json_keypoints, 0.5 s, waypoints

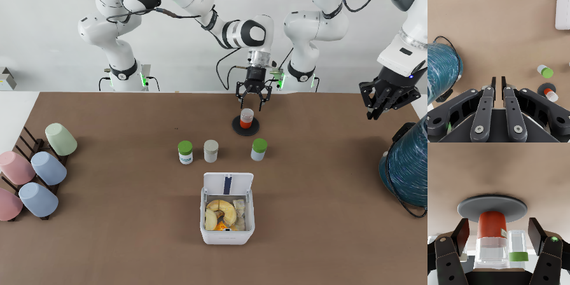R 266 149 43, 67 -12 -73, 19 98 1, 71. L 589 382 374, 3 1 -100, -14 -99 -1, 12. Camera 1058 -30 889, -59 3 -81, 1 100 2
{"right": {"points": [185.4, 163.8, 131.0, 257.3, 104.5, 42.8, 274.8, 193.4, 43.9]}, "left": {"points": [585.9, 381.2, 493.8, 587.2, 366.2, 373.7, 591.7, 397.6, 374.0]}}

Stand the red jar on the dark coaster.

{"right": {"points": [146.9, 161.0, 217.5, 221.5, 100.9, 132.5, 238.3, 188.9, 132.3]}, "left": {"points": [585.9, 381.2, 493.7, 587.2, 366.3, 373.6, 591.7, 397.7, 373.9]}}
